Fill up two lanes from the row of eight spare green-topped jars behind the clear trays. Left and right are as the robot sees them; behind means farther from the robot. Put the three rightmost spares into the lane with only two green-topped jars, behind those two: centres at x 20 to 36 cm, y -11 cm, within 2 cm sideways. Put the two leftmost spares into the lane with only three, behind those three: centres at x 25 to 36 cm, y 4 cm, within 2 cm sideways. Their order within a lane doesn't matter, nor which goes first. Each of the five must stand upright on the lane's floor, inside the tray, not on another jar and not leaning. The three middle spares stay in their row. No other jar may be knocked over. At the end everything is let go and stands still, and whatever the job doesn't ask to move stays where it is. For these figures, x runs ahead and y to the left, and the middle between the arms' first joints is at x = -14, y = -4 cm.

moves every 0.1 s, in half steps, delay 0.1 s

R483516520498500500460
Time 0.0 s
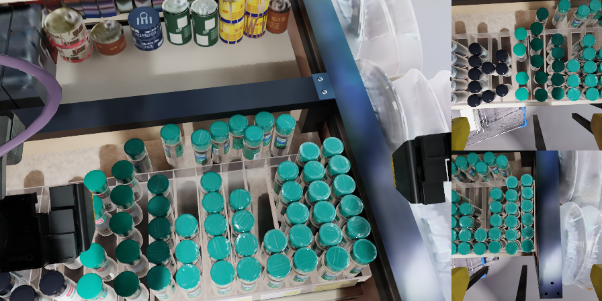C560 R560597303494587549599500513094 L448597287493587549599500513095

R466530539498500500460
R463534545498500500474
R463536559500502500495
R464534565504506501500
R457536571504504499500
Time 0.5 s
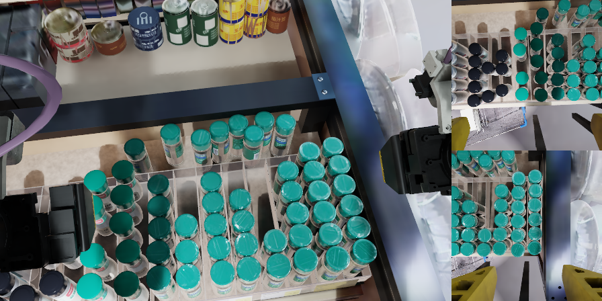C560 R553604309493590544599500515051 L448597287493587549599500513095

R455542574504504501500
R454542576504506501500
R457542574506506501500
R455542574506506499500
R453544574506504499500
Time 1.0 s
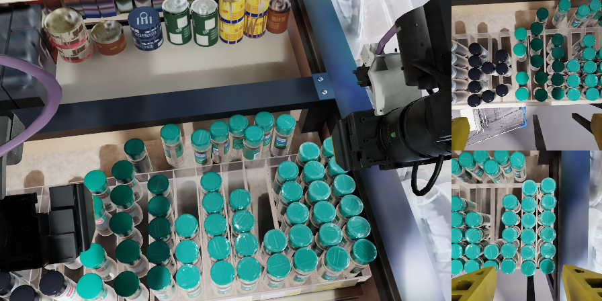C560 R543615320494591541599500515051 L448597287493587549599500513095

R453544574504504501500
R453546574504504501500
R453542574506504501500
R452534576508504501500
R450530578510504501500
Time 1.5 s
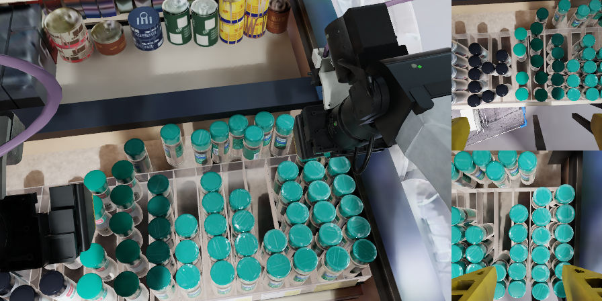C560 R534628330495593536599499515051 L448597287493587549599500513095

R450532580512504502500
R450536576510504501500
R451540574508502501500
R453542574508502503500
R453542572508502503500
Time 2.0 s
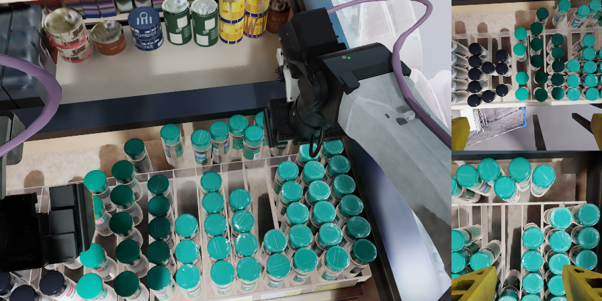C560 R526639342496594535599499514051 L448597287493587549599500513095

R456548566508502501500
R454552564506502501500
R457550558506502501500
R468534550508502501500
R478528539508502501500
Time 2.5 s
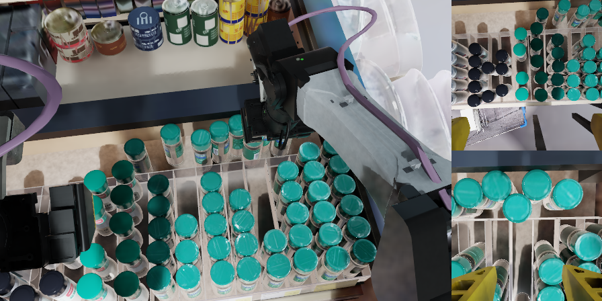C560 R519652350496594533599499514051 L448597287493587549599500513095

R483522534508502501500
R483524534508502503500
R481524530508502501500
R482522526508500501500
R482516524508500501500
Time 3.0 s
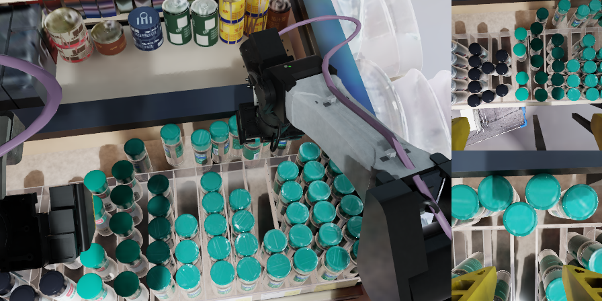C560 R517657353496594533599499513051 L448597287493587549599500513095

R487518522
R489522519
R489526517
R490524515
R490520513
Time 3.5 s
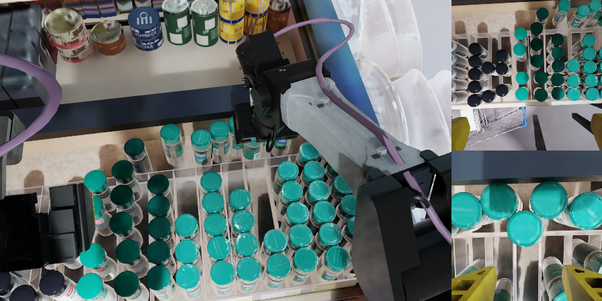C560 R516660354495594535599500514051 L448597287493587549599500513095

R492516511
R493512509
R495512507
R495512507
R495512507
R495512507
R495512505
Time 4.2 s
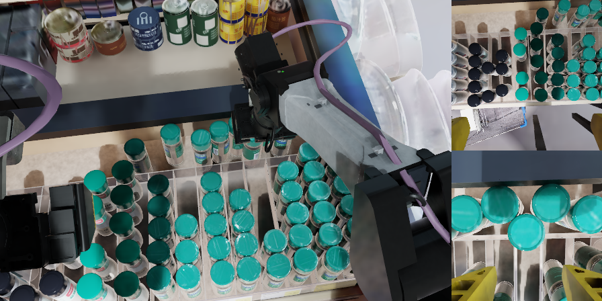C560 R516660355495593536599500514051 L448597287493587549599500513095

R495510505
R495508503
R495508503
R495508503
R497508504
R497508504
R497508504
R497508504
R497508504
R497508504
R498504502
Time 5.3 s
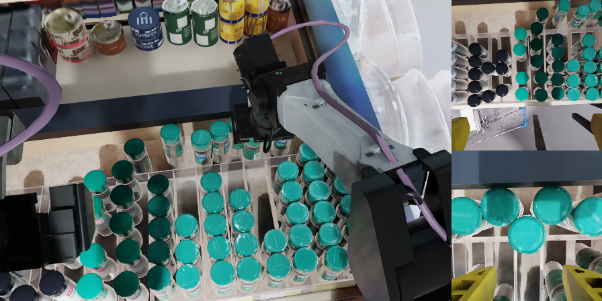C560 R515662355496593536599499513051 L448597287493587549599500513095

hold
hold
hold
R501514508
R504528517
R503540521
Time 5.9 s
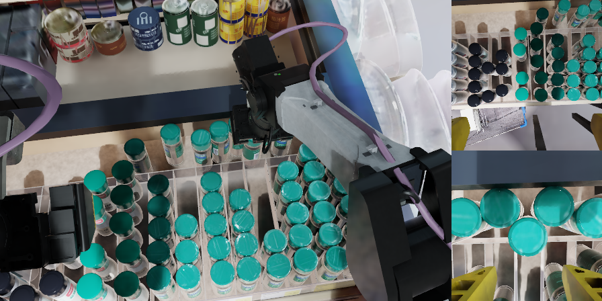C560 R515663356496593536599499513051 L448597287493587549599500513095

R501542520
R499530522
R497516522
R499506522
R499502522
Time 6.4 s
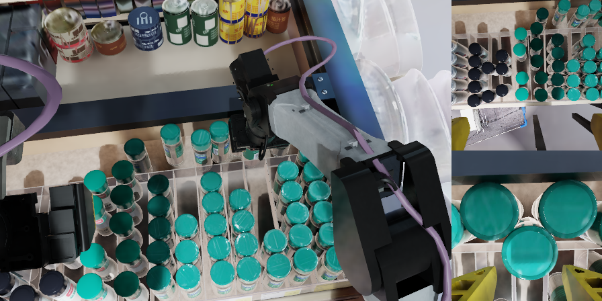C560 R514672357497594534599499513051 L448597287493587549599500513095

R499502522
R497504522
R497504522
R499498520
R499490518
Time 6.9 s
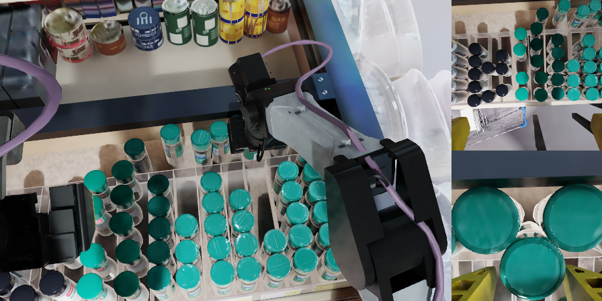C560 R514675358497594534599499513051 L448597287493587549599500513095

R500486516
R500486516
R500486514
R500486514
R500486514
R502486514
R502488512
R502488512
R500488512
R500488512
R500488512
R502488512
R502488512
R502488512
R500488512
R500488512
R500488512
R502488512
R502488512
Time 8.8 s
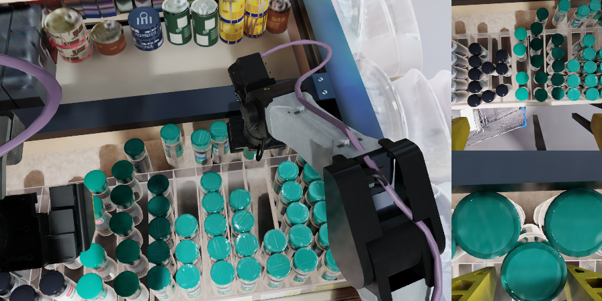C560 R514675359496594535599499513051 L448597287493587549599500513095

R501490510
R501492508
R501492508
R501494506
R503498505
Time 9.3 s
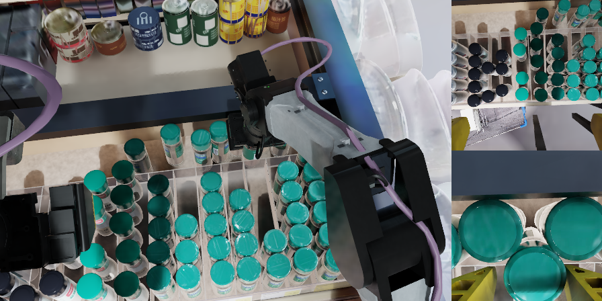C560 R513674360496593536599499513051 L448597287493587549599500513095

hold
hold
R504500501498500500477 L500508512498500500461
R504500501498500500477 L503516523498500500461
R502500498498500502487 L502526539496502499479
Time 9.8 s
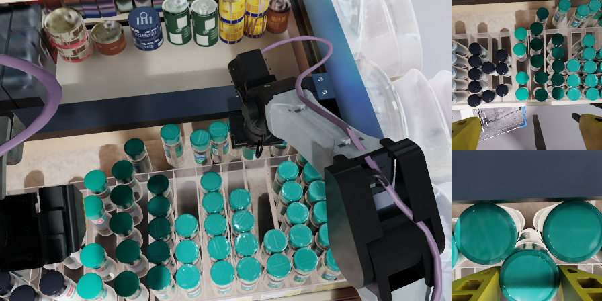C560 R514674361496593536599499513041 L449598288493587549599500513057

R500500498498498502487 L505534551
R500470498498498502487 L502536555496500499500
R501440496 L502536553496498499500
R501430494 L500526544
R501412494500490502490 L500528544498498502500
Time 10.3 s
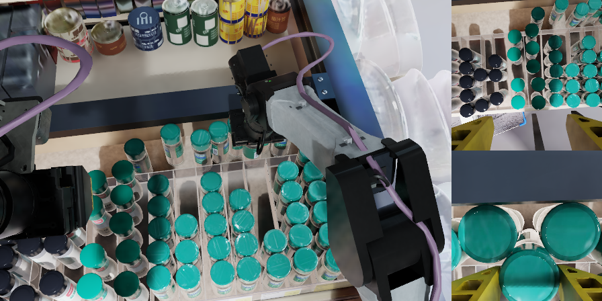C560 R514671361497594535599499513041 L450605297496589545599500510056

R499396494502480502490 L501532549496498501500
R499388492502466502490 L504538557
R497386492504454503490 L503542559496498499500
R498388488503446505490 L501538559498498500500
R498388484505442505490 L501538559498498500500
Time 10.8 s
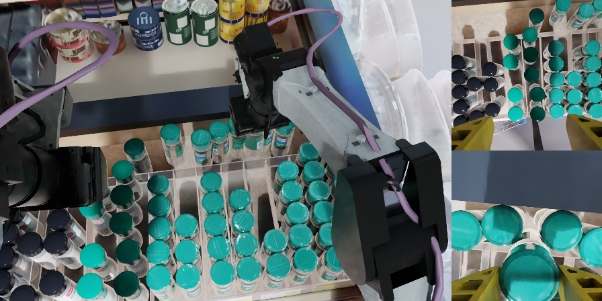C560 R514661361491595531595498531041 L451612307496591541600500510056

R498388475505440505490 L503538559496498501500
R496390469507438505490 L503536561498500502500
R498390459507438507490 L503532563500500502500
R497390455507438507490 L501528561500500500500
R497392449507438509490 L503528561
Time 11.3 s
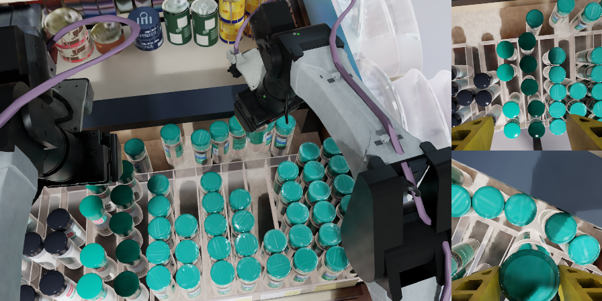C560 R515652358481595524579500561041 L452622317497593536600500508056

R496396445507438509490 L503532561500498500500
R497404437507438509490 L505536559498498502500
R498408433505436509490 L505536559498500502500
R498414429505436509490 L504538557498500502500
R501420425505436509490 L504538555498500500500
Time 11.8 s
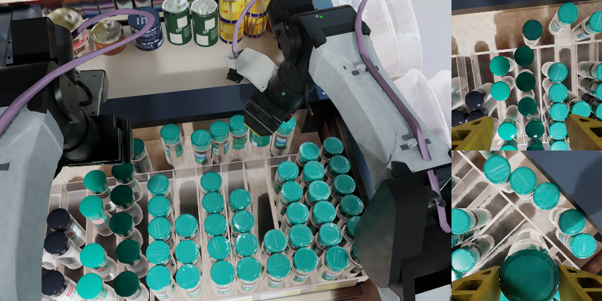C560 R516644351473595515553502585041 L453631327498594533600500507056

R501426421504438511490 L504540555498500500500
R500430419504438511490 L504542555498500500500
R501440413501438510490 L507544552496500501500
R501452411499438510490 L507544552
R501460409497438510490 L507546550496500501500
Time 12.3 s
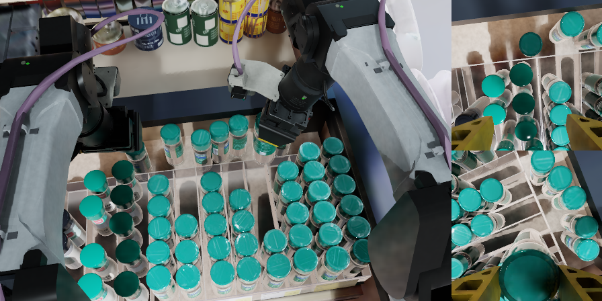C560 R517638342468594506519500598041 L453640337498595530600500506056

R504464406497438510490 L505550547496500501500
R504466408499438510490 L504552543494500499500
R504468408501440510490 L504556539494498499500
R503494413499456510490 L505552533494498499500
R500518419499472510490 L506550527
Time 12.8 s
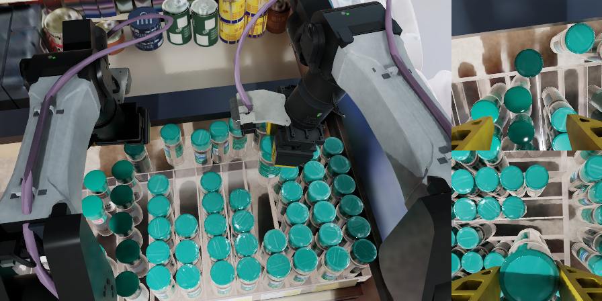C560 R519640330468594493485502599041 L454651345499596526600500506056

R498532433499484510490 L505542523496500501500
R492512460502490512490 L504526517
R487504482506494513490 L502522514
R485500490508496513490 L503520508
R487506482504498513490 L503522508
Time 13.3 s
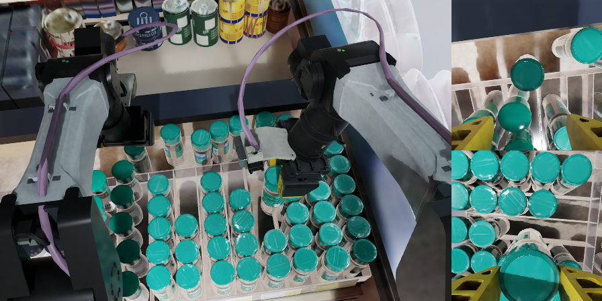C560 R521650324468594490479503598041 L454656347499597525600500506056

R489504480501498510490 L505528507
R488494482501498510490 L504532503
R488490482501498510490 L504534499494500499500
R489492478499500510490 L505532497492500499500
R490496474497500510490 L505532495492500499500
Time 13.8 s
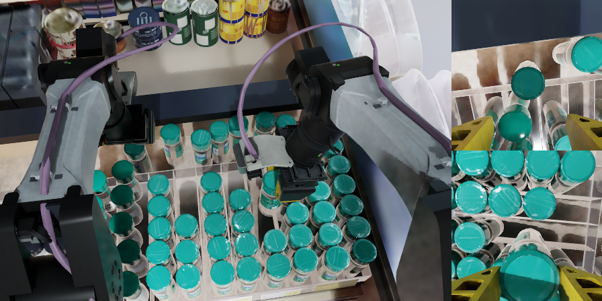C560 R520655325468594491478501598041 L454658349499596527600500505056

R490494474497500510490 L505532495492500499500
R489494476497500510490 L505528497
R489488476497500510490 L505524497
R489482476497500510490 L505522497
R490480474495500509490 L505520497
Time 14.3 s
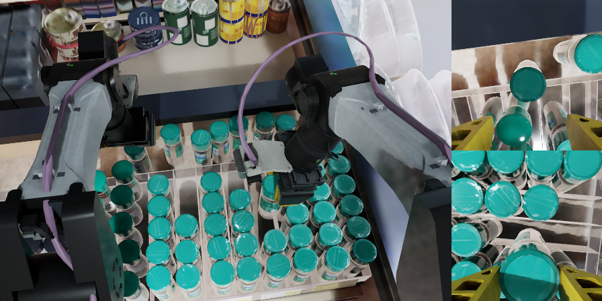C560 R520657325468594492478500598041 L454659349499597526600500505056

R490478474495500509490 L505520495
R490478472495500509490 L505520495
R490478472495500509490 L505518495
R490478472495500509490 L505520495
R490478472495500509490 L505520495
R490478472495500509490 L505520495
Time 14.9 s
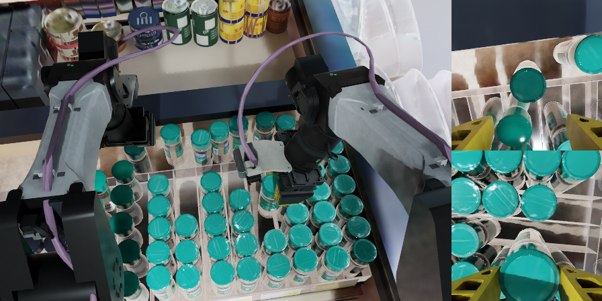C560 R520658325467594492478500598041 L454659349499597526600500505056

R492478475495500507490 L505518495
R493476479497500508490 L505520495
R493476479497500508490 L505516495
R493476479497500508490 L505514495
R495474481497500506490 L505512495
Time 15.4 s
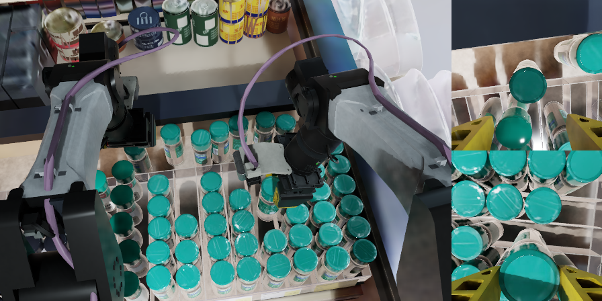C560 R520658324466594491478501598041 L454660349499597525600500505056

R495474481497500506490 L505512495
R495474481497500506490 L505512495
R495474481497500506490 L505512495
R495474481497500506490 L505512495
R495474481497500506490 L503510496
R495478481497500506490 L501506496
R496486485 L500502498
R498498488
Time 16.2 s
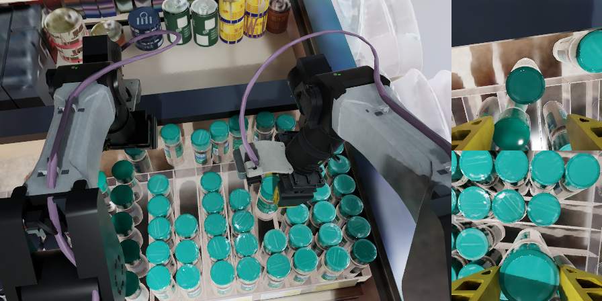C560 R519654323464593492478500598041 L454662349499597524600500505056

R499504492
R501506494
R501504494
R501504494
R501504494
R501510494
R503516492
R505520491
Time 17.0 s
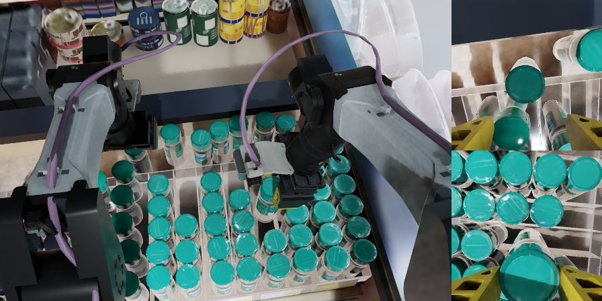C560 R519655321464593490478502598041 L454662348499597523600500506056

R505516497
R501514504
R501514510
R501516510
R501520510
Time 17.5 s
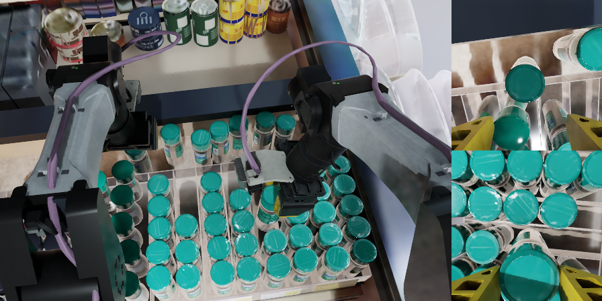C560 R520658320464593488478504598041 L454662348499597523600500506056

R501522510
R501522510
R501526508
R501526508
R501528508
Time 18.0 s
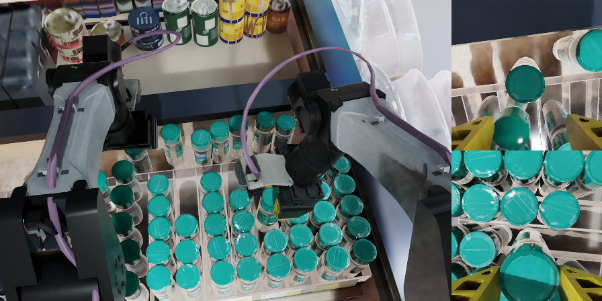C560 R520661320464593490478503598041 L454662349499597524600500506056

R501530508
R501532508
R501534508
R501536508
R501540506
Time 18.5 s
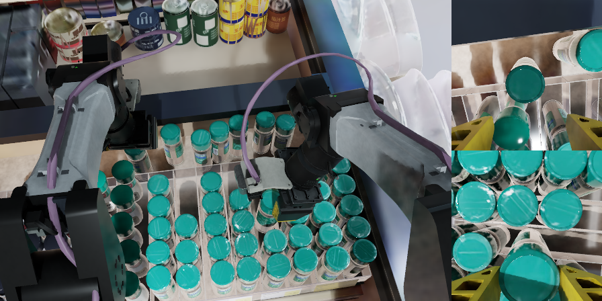C560 R520663320464593491478501598041 L454662349499597524600500506056

R501544504
R501546504
R501546506
R501548506
R501550504
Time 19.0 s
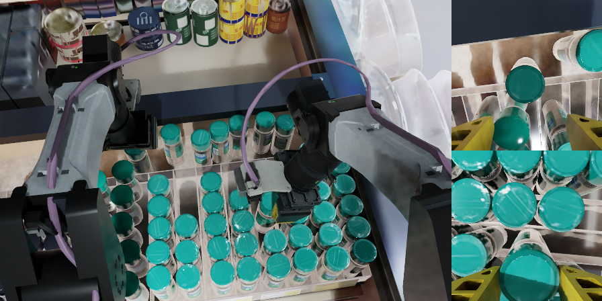C560 R520666320463593492478500598041 L454662349499597524600500506056

R504550503
R504550503
R502548502
R502548502
R502548502
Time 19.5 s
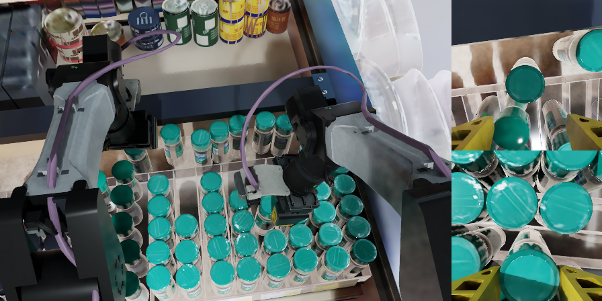C560 R520669320463593492478500598041 L454662349499597524600500506056

R502548502
R504550503
R504550503
R502550500
R502550500
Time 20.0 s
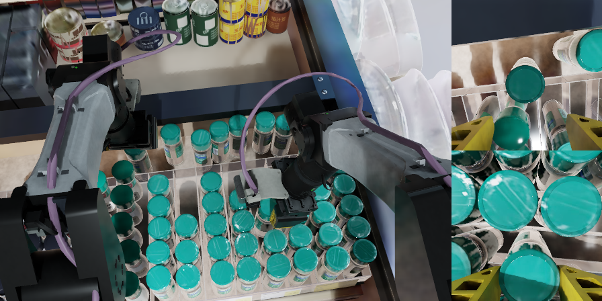C560 R520673320463593492478500598041 L454662349499597524600500506056

R504550501
R504554499
R500500500500500500490
hold
hold
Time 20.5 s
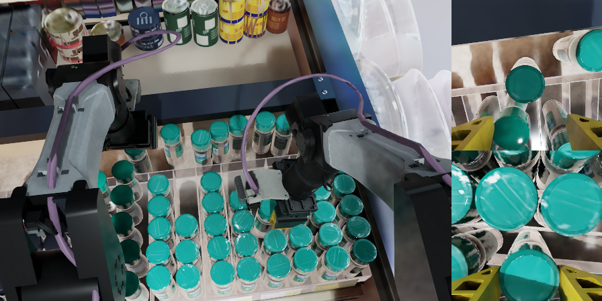C560 R520673320463592492479500598041 L454662349499597524600500506056

hold
L495516505
L492532511
R502502502 L491544517
R502502502 L491544517
R501502504 L493534517
L493522517
L493516517
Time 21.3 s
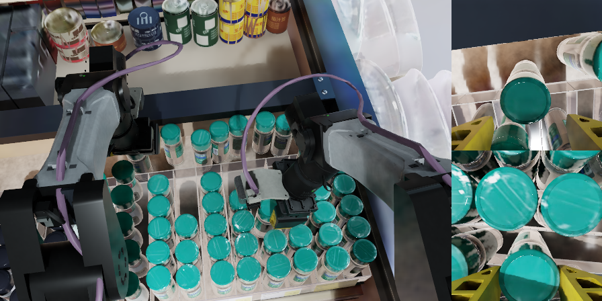C560 R520673320463592492479500598041 L454670350499598522600499506056

L491516517
L492518515
L494518513
L494518511
L495510507
